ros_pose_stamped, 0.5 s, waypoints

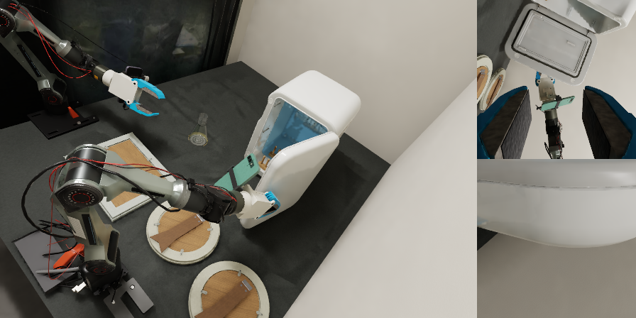R 466 -427 197, 85 1 -53, 53 0 85, 0. L 277 60 227, 54 -84 -1, 36 22 91, 49. Camera -44 -707 863, 52 50 -69, 83 -50 27
right_pose: {position: {x: 0.4664, y: -0.4269, z: 0.1970}, orientation: {x: 0.617, y: 0.619, z: 0.346, w: 0.342}}
right_gripper: {position: 0.0000}
left_pose: {position: {x: 0.2773, y: 0.0600, z: 0.2274}, orientation: {x: 0.623, y: 0.343, z: 0.048, w: 0.702}}
left_gripper: {position: 0.0491}

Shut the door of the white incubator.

right_pose: {position: {x: 0.4627, y: -0.3632, z: 0.1913}, orientation: {x: 0.599, y: 0.649, z: 0.346, w: 0.317}}
left_pose: {position: {x: 0.2771, y: 0.0593, z: 0.2273}, orientation: {x: 0.621, y: 0.344, z: 0.046, w: 0.703}}
left_gripper: {position: 0.0492}
